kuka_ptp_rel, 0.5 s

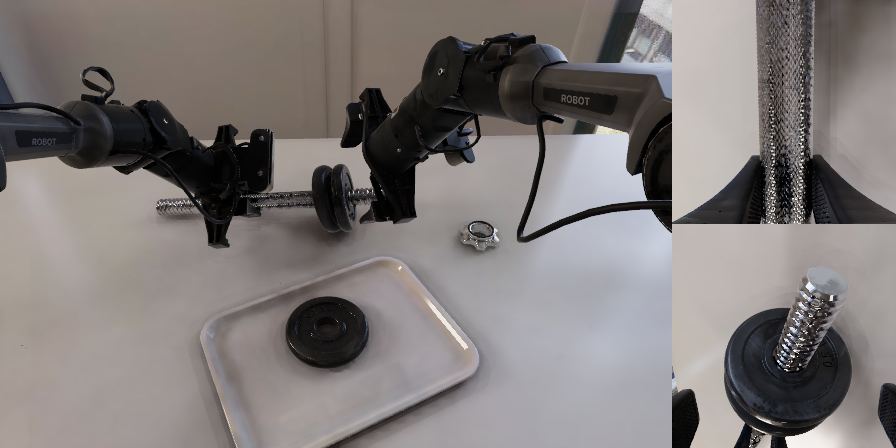R joints 22 130 -106 21 38 80, 524 -44 97, 46 40 -80, -80 -21 -56, 100. L joints -15 136 -102 -35 27 110, 563 110 34, 51 -34 -79, -83 3 -55, 25. Camera -2 -16 460, 77 1 -64, 0 -100 -2

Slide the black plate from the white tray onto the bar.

R: PTP_REL {A1 3.90, A2 -9.59, A3 18.20, A4 -5.72, A5 -11.66, A6 -13.02}
L: GRIP(0.0)
